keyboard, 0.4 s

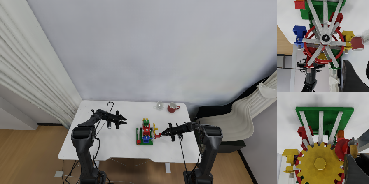R 231 951 373, -76 65 1, 0 2 -100, 12. L -89 870 441, 77 64 10, -13 0 99, 23. Camera 1103, 2 75 66, 100 -2 0

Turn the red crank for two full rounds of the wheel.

R> f10 w13 x12
